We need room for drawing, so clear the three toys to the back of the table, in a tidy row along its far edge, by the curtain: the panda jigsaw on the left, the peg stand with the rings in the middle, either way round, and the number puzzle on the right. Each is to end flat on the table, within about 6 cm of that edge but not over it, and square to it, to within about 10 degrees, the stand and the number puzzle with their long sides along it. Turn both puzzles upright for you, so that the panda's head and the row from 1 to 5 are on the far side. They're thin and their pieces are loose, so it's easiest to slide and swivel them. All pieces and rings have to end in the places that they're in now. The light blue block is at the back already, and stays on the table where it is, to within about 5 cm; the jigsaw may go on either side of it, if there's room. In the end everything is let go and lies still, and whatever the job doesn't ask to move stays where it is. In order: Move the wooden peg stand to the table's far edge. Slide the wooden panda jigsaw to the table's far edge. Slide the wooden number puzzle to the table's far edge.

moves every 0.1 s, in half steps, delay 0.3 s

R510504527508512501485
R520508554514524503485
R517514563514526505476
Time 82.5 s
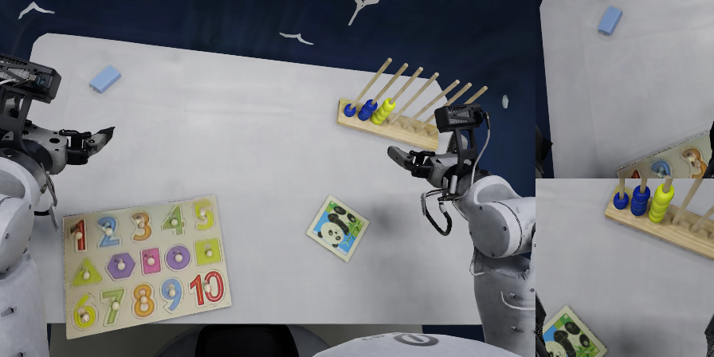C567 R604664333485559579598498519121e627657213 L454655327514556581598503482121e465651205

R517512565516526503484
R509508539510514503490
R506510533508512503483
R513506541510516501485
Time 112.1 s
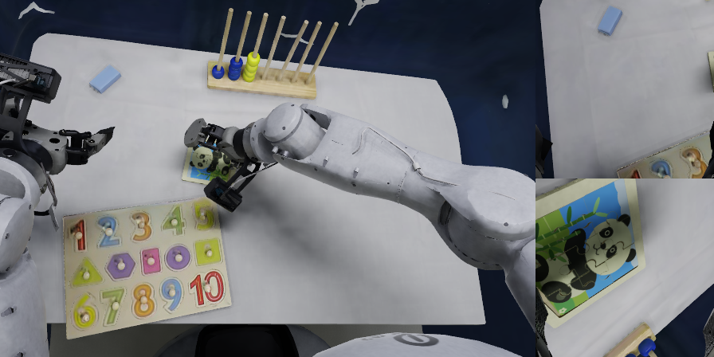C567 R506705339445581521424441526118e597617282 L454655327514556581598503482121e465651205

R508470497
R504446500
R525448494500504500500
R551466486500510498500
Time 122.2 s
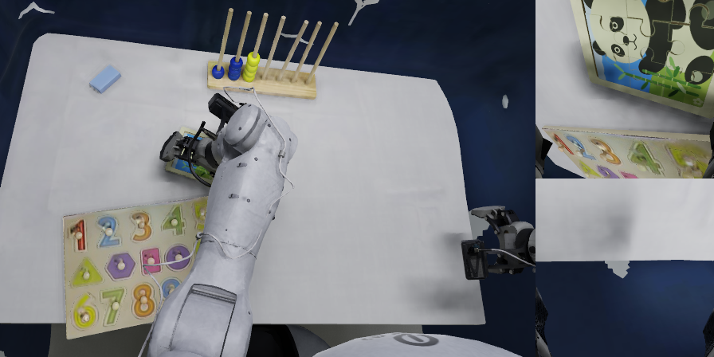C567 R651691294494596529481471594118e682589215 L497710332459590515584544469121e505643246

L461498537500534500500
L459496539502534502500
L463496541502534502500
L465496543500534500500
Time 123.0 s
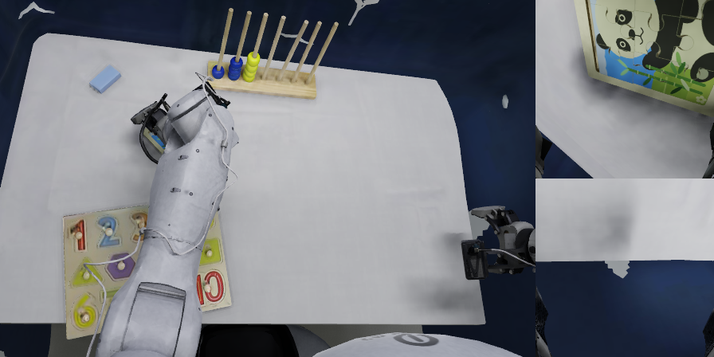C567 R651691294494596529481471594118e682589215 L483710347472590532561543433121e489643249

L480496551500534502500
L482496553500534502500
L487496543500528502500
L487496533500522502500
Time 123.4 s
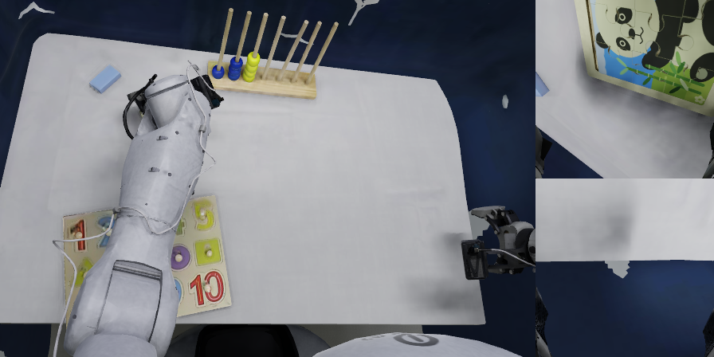C567 R651691294494596529481471594118e682589215 L480710356480590538544543421121e482639254

L497492514500512502500e479484512
L498488494
L510488495
L522494500
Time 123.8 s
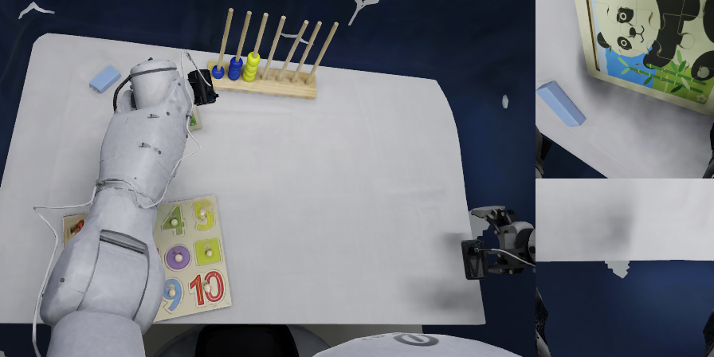C567 R651691294494596529481471594118e682589215 L478710363487590541530543415121e477633260

L524494502
L520494504
L518494503
L518494503e498492506
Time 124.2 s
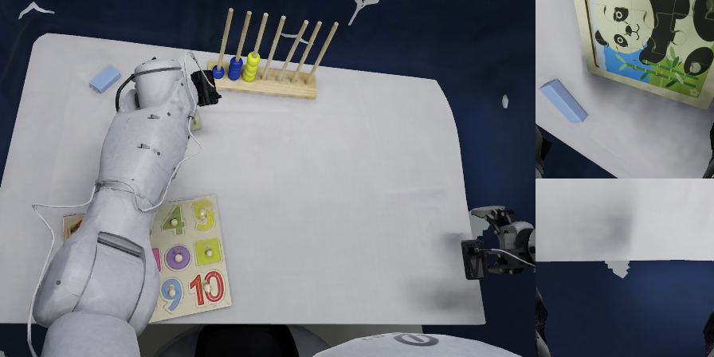C567 R651691294494596529481471594118e682589215 L480708362486590541528543414121e476633260

L516494503e495492508
L510492505
L508494503
L508496503
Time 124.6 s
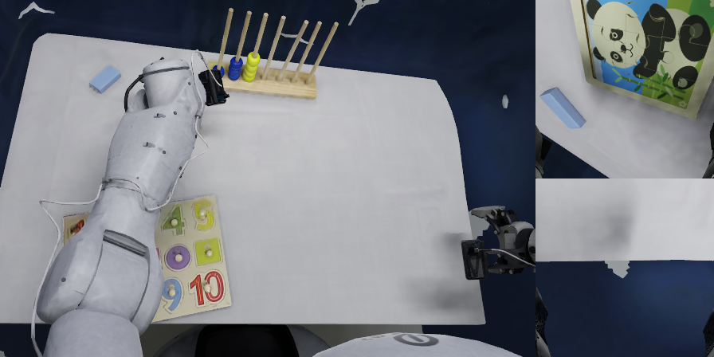C567 R651691294494596529481471594118e682589215 L483708363487590541529543414121e477633261

L504498502
L504498502
L504496502
L504496502
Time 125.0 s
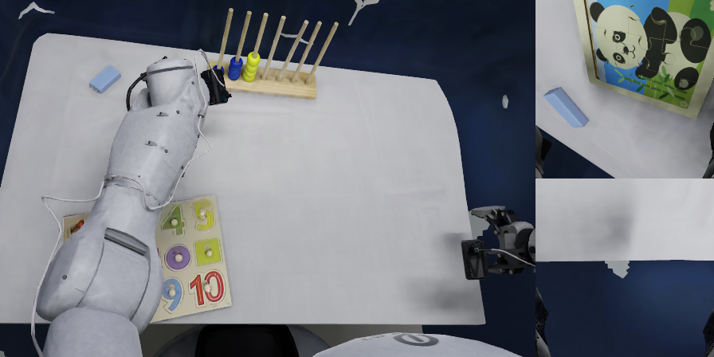C567 R651691294494596529481471594118e682589215 L484707363487590541528543414121e477632261

hold
hold
hold
L502494496512500505500
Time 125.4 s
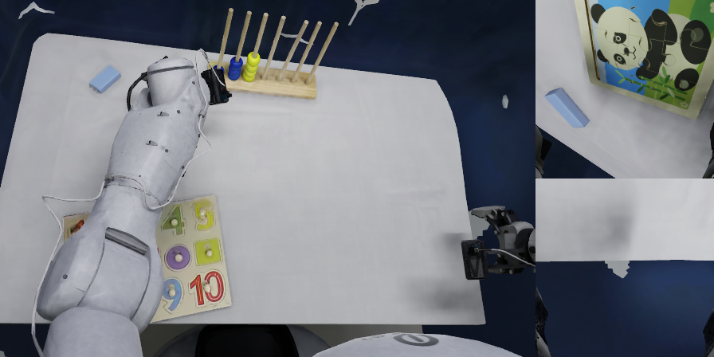C567 R651691294494596529481471594118e682589215 L484707363487590541528543414121e477633260

L504488494525500508500
L507492486529500510500
L505492484527500510500
L507490484527502508500
L505490484527502510500
L507494484527502510500
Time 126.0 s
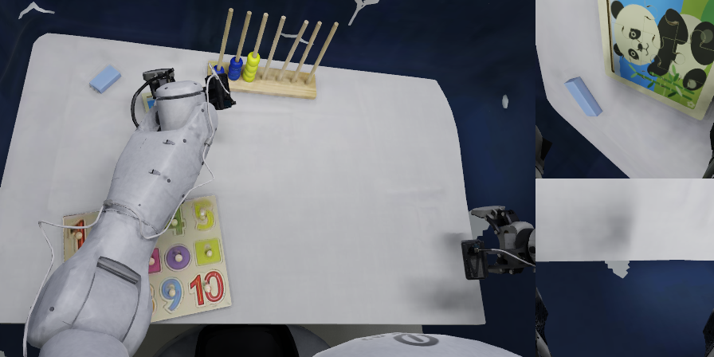C567 R651691294494596529481471594118e682589215 L485704363481580556526559424121e473639253

L507494486527502508500
L503508488514502505500
L501522492
L495514510
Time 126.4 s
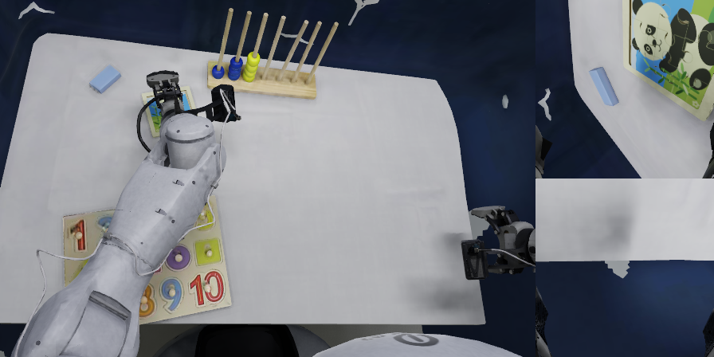C567 R651691294494596529481471594118e682589215 L486700361476565572521576439121e470643244

L492506521
L491498537502508500500
L491500543500514500500
L486498547500516502500
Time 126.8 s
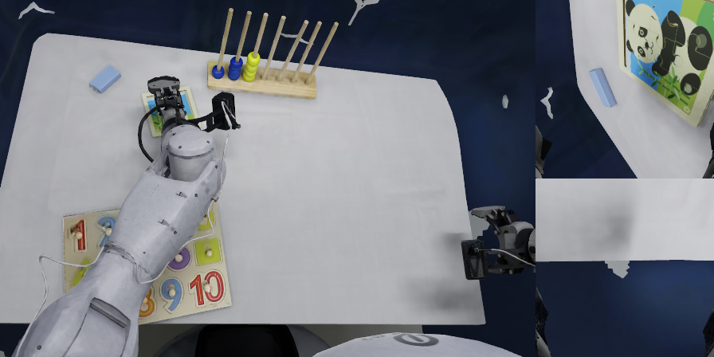C567 R651691294494596529481471594118e682589215 L486703361476562574519578441121e470644243

L486498547500518502500
L488500547500518502500
L488500547500518502500
L492498548500518500500
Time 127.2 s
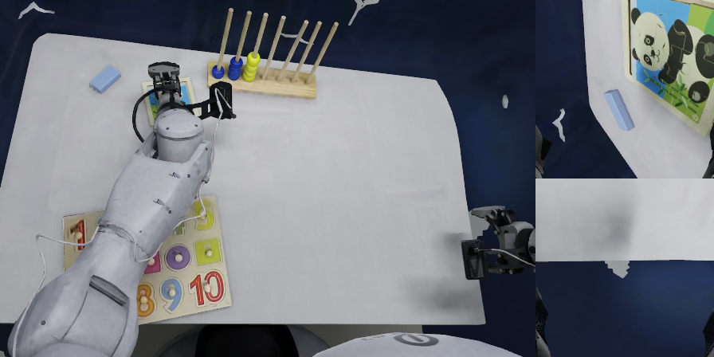C567 R651691294494596529481471594118e682589215 L485703370485562577513578439121e470640250

L494498548500518500500
L497498540500514506500
L497498534501510510500
L501494512502506506500
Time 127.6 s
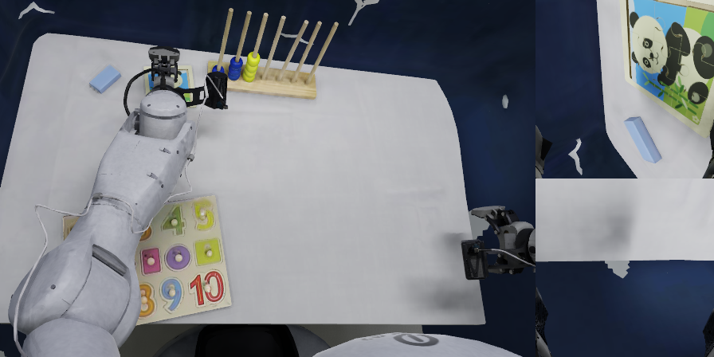C567 R651691294494596529481471594118e682589215 L485703380496562578505578438121e471634257

L497492492
L496468472
L499444460
L502456474
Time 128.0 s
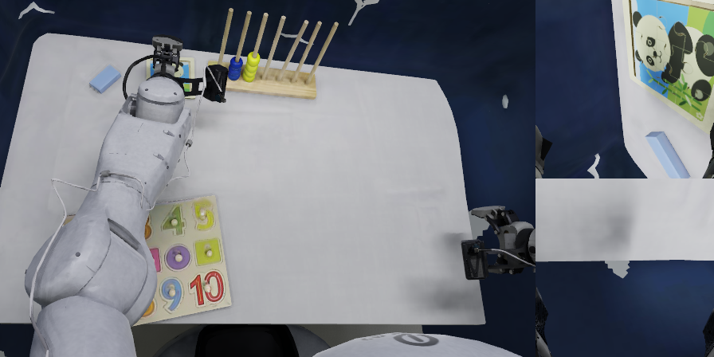C567 R651691294494596529481471594118e682589215 L485702384498562579497579438121e474630262

L503486492
L498502498
L496502498
L496502498
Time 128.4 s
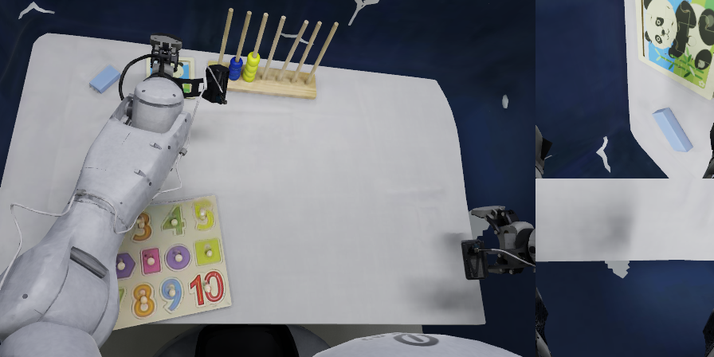C567 R651691294494596529481471594118e682589215 L485694379498561579497579439121e465633256

L496502498
hold
hold
hold
hold
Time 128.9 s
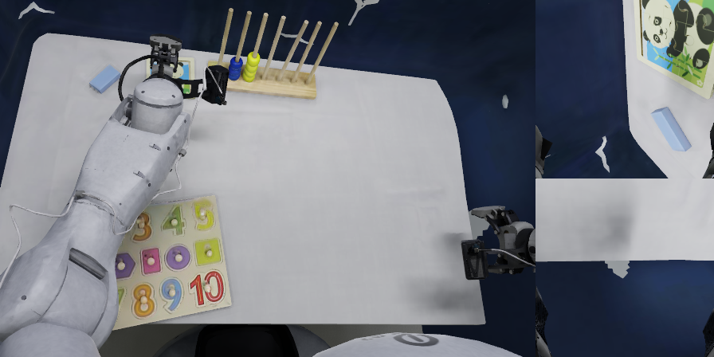C567 R651691294494596529481471594118e682589215 L485694379498562579497579438121e464633255

L494504471494512500500
L488506441490522499500
L482508442490520501500
L488508441490522503500
L491506435490526503500
L488508443492522503500
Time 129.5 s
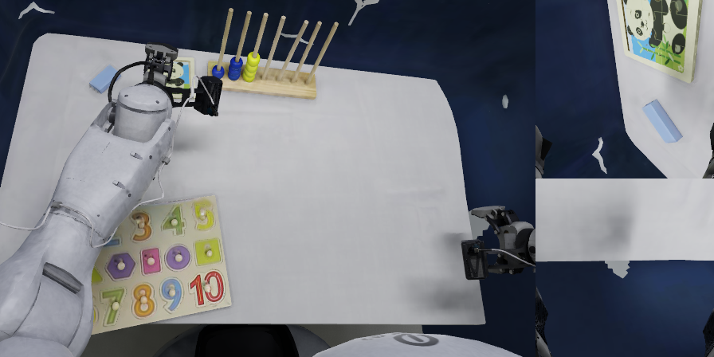C567 R651691294494596529481471594118e682589215 L483695372506565576492576435121e457633250

L488508441490522503500
L487508433490526503500
L484506443492520503500
L486508441490520505500
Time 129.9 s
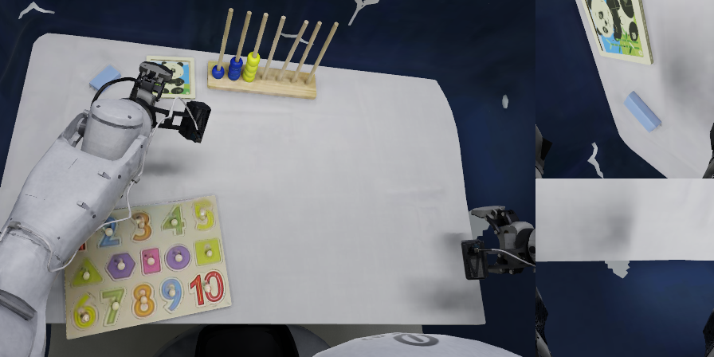C567 R651691294494596529481471594118e682589215 L481696360517570569480571432121e446630243

L489508433490526505500
L484508441492522505500
L484508441492522505500
L487508433490526505500
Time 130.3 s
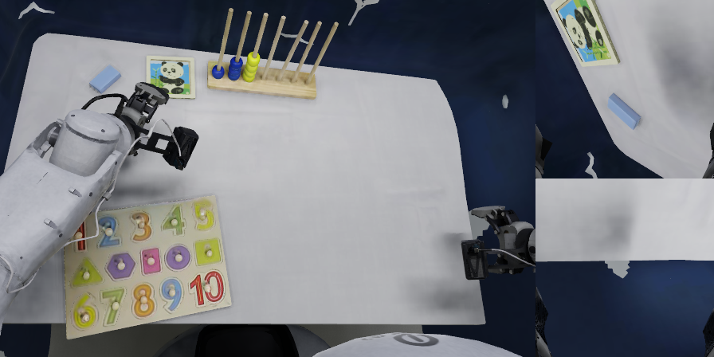C567 R651691294494596529481471594118e682589215 L478697347526576560467566432121e437625238

L486508443492520505500
L486506443493520508500
L487508433491526507500
L486510441491522507500
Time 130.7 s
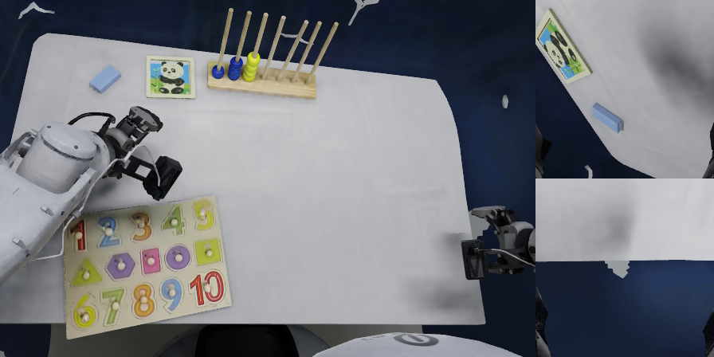C567 R651691294494596529481471594118e682589215 L475698334533580550454560434121e430618233

L486506443491520507500
L487504435491524507500
L486506443493522508500
L486506443493522508500
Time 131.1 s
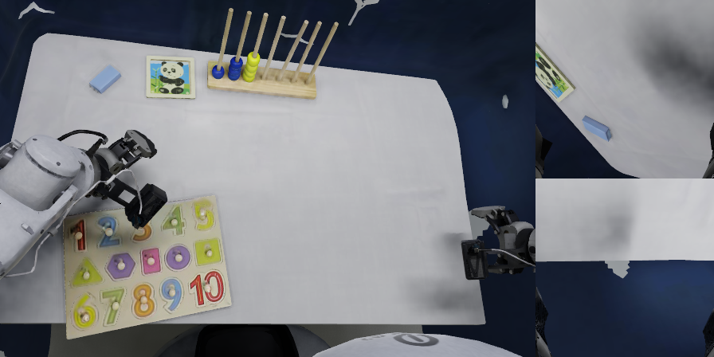C567 R651691294494596529481471594118e682589215 L472700322536585540441553439121e426613229

L485506435493524508500
L486506443493520508500
L486506441493522508500
L487506433493526510500
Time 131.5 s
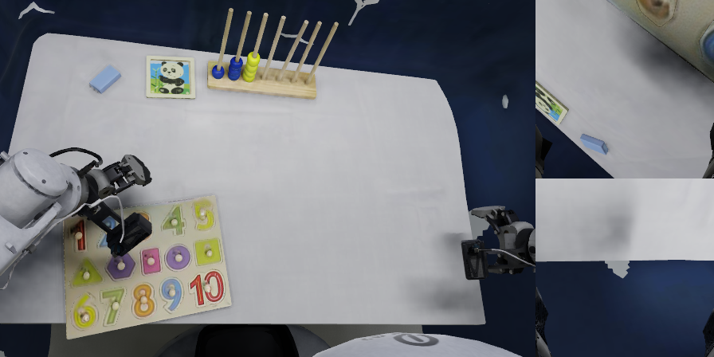C567 R651691294494596529481471594118e682589215 L469700310537588529429547448121e423607225

L486506441495520508500
L488506441495522508500
L485508437495524510500
L488508441495520508500
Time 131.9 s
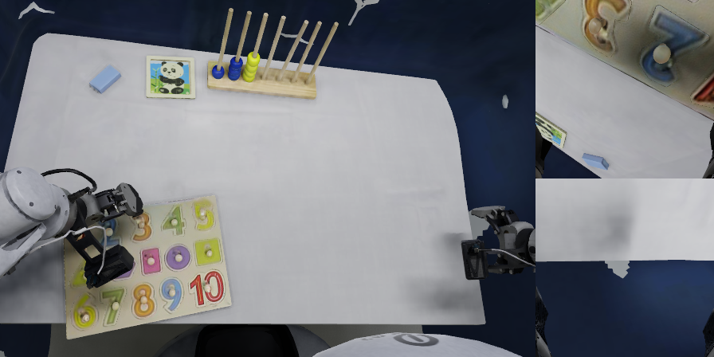C567 R651691294494596529481471594118e682589215 L466701297535591520419540458121e420602221

L495504463496510504500
L496504472496510504500
L494504471498512506500
L494504469498510504500
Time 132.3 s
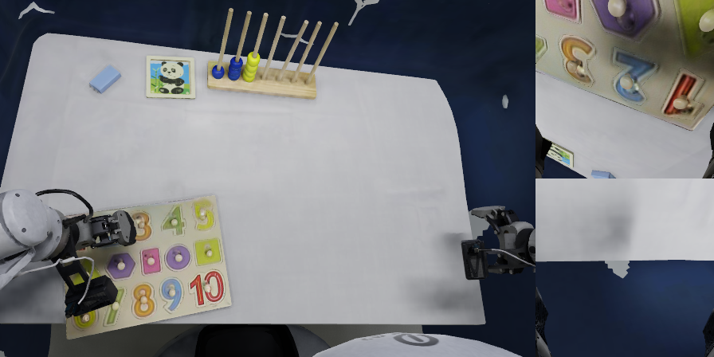C567 R651691294494596529481471594118e682589215 L463702286533594512412535469121e419598218

L496504474498508502500
L496504478498508504500
L497502482500506504500
L497502484500504502500
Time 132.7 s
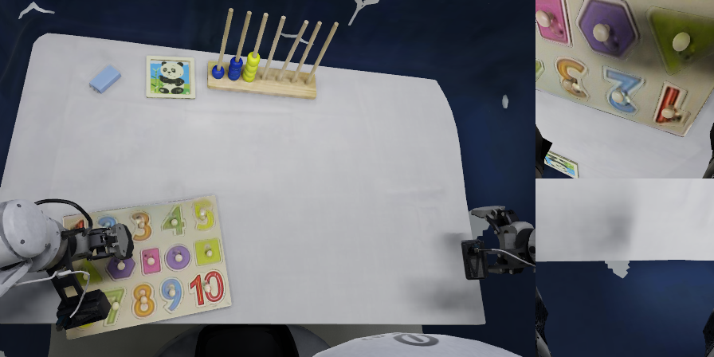C567 R651691294494596529481471594118e682589215 L462703281530595509409532475121e418596217

L497504484498506502500
L497504484498506502500
L499502488
L499502492
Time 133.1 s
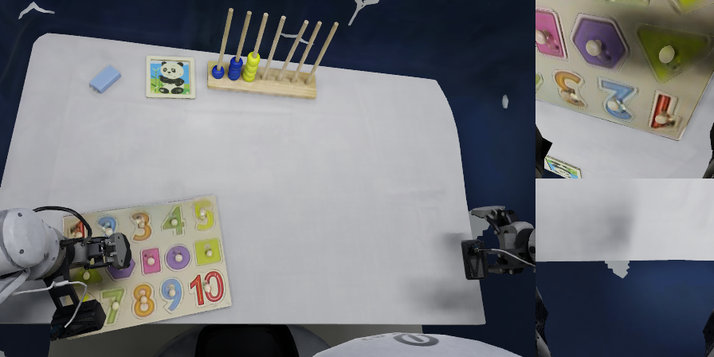C567 R651691294494596529481471594118e682589215 L461703278529596507407530478121e418595216

hold
hold
hold
hold
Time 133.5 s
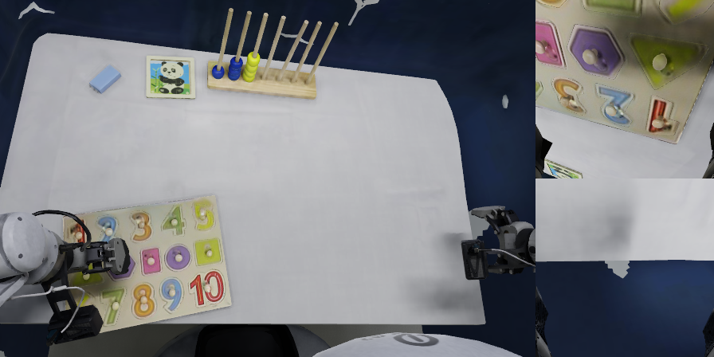C567 R651691294494596529481471594118e682589215 L461703276528596506406529480121e418595216

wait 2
L494526500500502500500
L488552499
L492546495
L496528496
L518512503
L536506507
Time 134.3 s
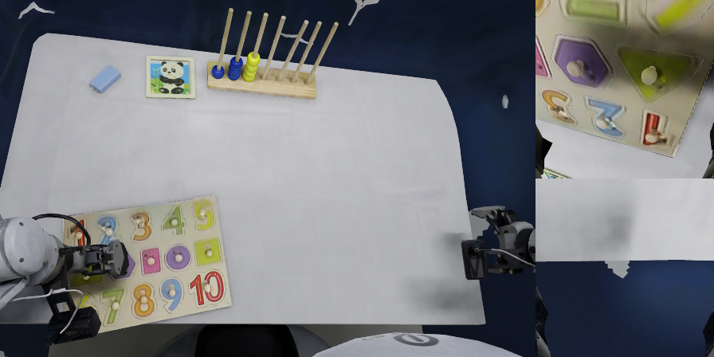C567 R651691294494596529481471594118e682589215 L460709276528596506406529481121e419597217

L553500512
L559498515
L565498515
L565498515e510514531
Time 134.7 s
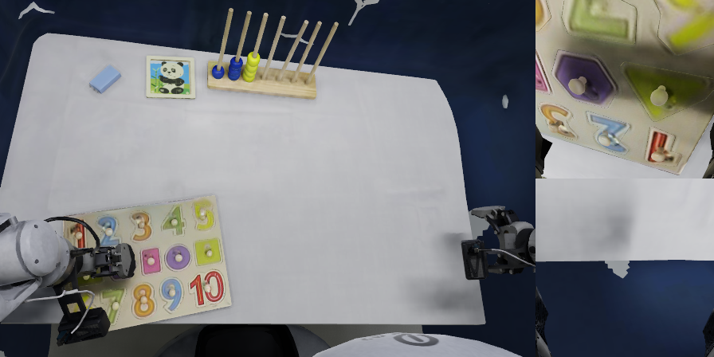C567 R651691294494596529481471594118e682589215 L464712276528596505406528480121e420600218

L565498515e509512535
L565498513
L563498513
L565496513
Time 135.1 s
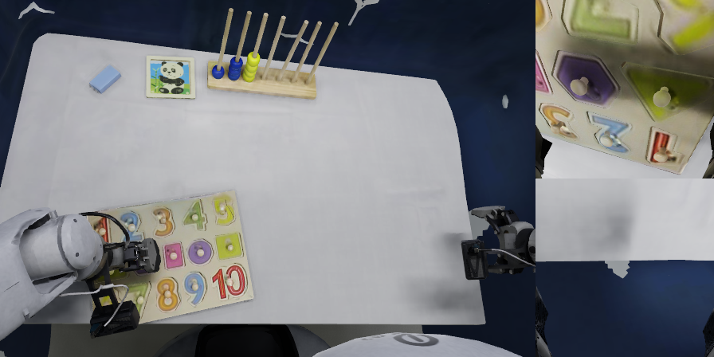C567 R651691294494596529481471594118e682589215 L475712279528596506406528480121e421604223

L563496513
L565498513
L563498513e519514542
L565496513e521510544
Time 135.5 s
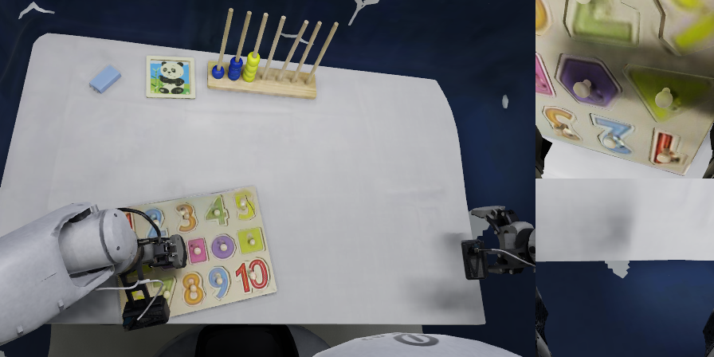C567 R651691294494596529481471594118e682589215 L487712281528596505406528480121e424609229

L559496513
L561496515
L561498515
L563498515
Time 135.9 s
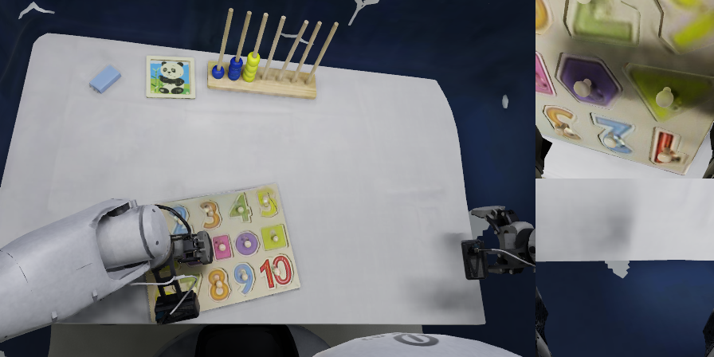C567 R651691294494596529481471594118e682589215 L499712283528596505406528480121e428613235

L561496517e531512542
L561496517e533508545
L557498518
L559498515
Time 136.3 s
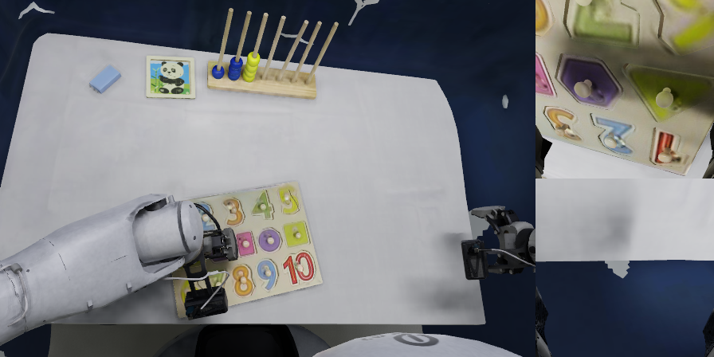C567 R651691294494596529481471594118e682589215 L511712285528596505406529480121e434618241

L561498513
L561498515
L561498517
L555498514500498500500e539504535
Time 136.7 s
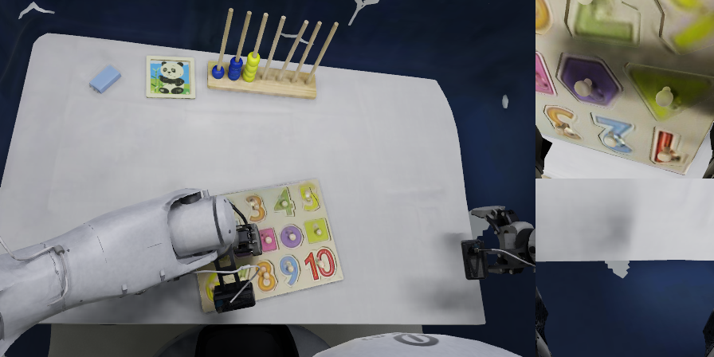C567 R651691294494596529481471594118e682589215 L523712288528596505406528481121e441621249

L537498509e526494530
L525498510
L525500510
L520498505
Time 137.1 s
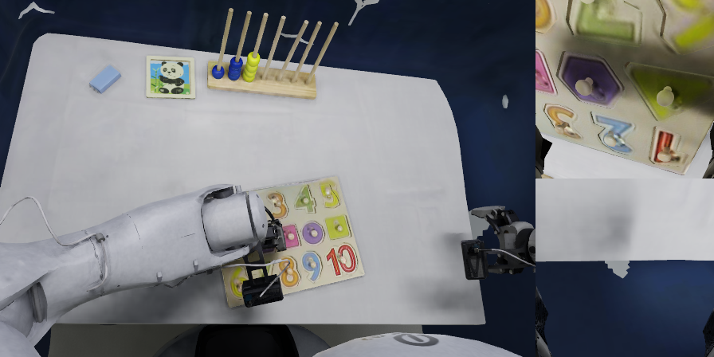C567 R651691294494596529481471594118e682589215 L535712290528596506406529480121e449624254

L502494502
L490490501e489476509
L488484501503500490500e474470502
L488482503505500482500
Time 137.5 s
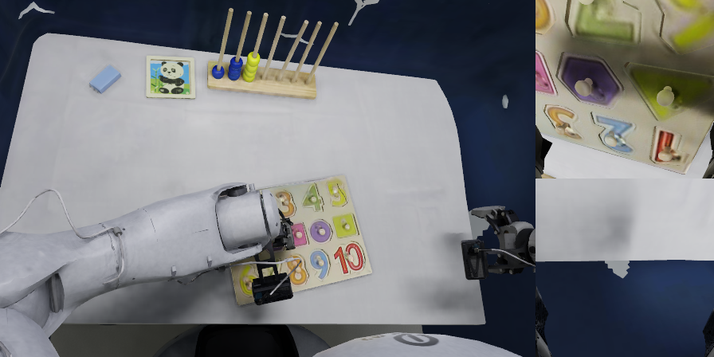C567 R651691294494596529481471594118e682589215 L537712291528596506406528480121e452623257

L484484501505498480500
L488482499504500480500
L492490499503500490500e479484490
L496496502
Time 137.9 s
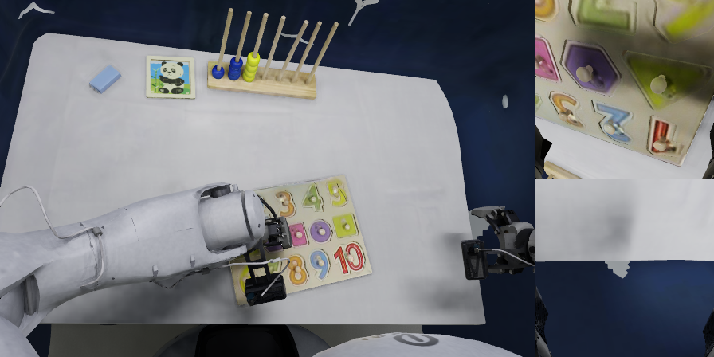C567 R651691294494596529481471594118e682589215 L536709291536593508409537481121e447620256

hold
hold
hold
hold
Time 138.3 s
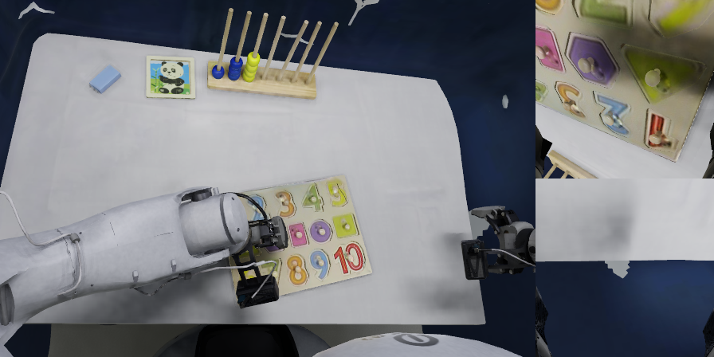C567 R651691294494596529481471594118e682589215 L534707291542590509412543481121e443618253

L502504506500498496500
L501510510501496492500
L509510509
L521504508
L543498511
L553500514
